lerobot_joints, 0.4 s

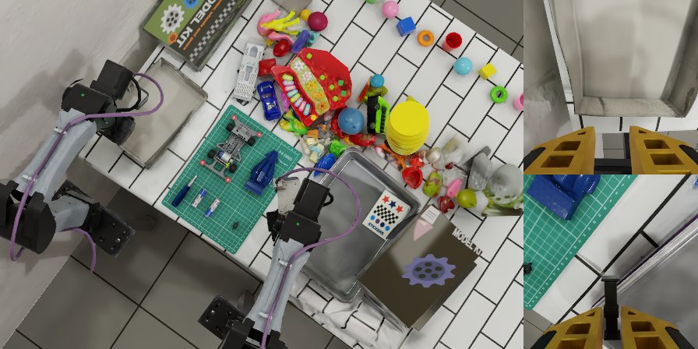R joints 13 90 63 -58 -7 -32, 277 -149 96, 6 13 -99, 70 -71 -5, 9. L joints 13 80 58 -68 -1 12, 216 283 113, 0 1 -100, 2 -100 -1, 20. Camera 213 -105 1422, 8 5 -100, 60 -80 1
{"right_j1.pos": 12.5, "right_j2.pos": 90.2, "right_j3.pos": 63.2, "right_j4.pos": -57.8, "right_j5.pos": -6.5, "right_j6.pos": -31.7, "right_grip.pos": 9, "left_j1.pos": 13.4, "left_j2.pos": 79.9, "left_j3.pos": 58.0, "left_j4.pos": -68.2, "left_j5.pos": -0.6, "left_j6.pos": 12.0, "left_grip.pos": 22}

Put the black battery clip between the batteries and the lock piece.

{"right_j1.pos": 26.2, "right_j2.pos": 84.5, "right_j3.pos": 56.5, "right_j4.pos": -53.9, "right_j5.pos": 0.4, "right_j6.pos": -0.2, "right_grip.pos": 0, "left_j1.pos": 13.4, "left_j2.pos": 79.9, "left_j3.pos": 58.0, "left_j4.pos": -68.2, "left_j5.pos": -0.6, "left_j6.pos": 12.0, "left_grip.pos": 21}
